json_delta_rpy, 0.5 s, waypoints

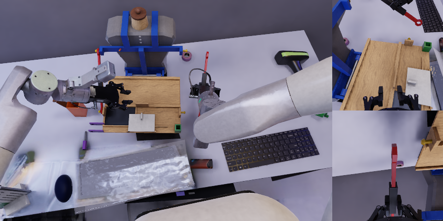R 448 -168 199, 68 -22 -70, 32 95 2, 14. L 477 81 174, 5 -77 -63, -100 -1 -7, 28. Camera 124 29 848, 38 -9 -92, -22 -98 0

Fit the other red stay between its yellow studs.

{"right": {"position": {"x": 9.1, "y": 13.1, "z": 8.5}, "rotation": {"roll": -2.5, "pitch": -1.7, "yaw": 5.7}, "grip": 0.00}, "left": {"position": {"x": -0.1, "y": -10.7, "z": -11.0}, "rotation": {"roll": 4.0, "pitch": 1.7, "yaw": -8.5}, "grip": 0.39}}
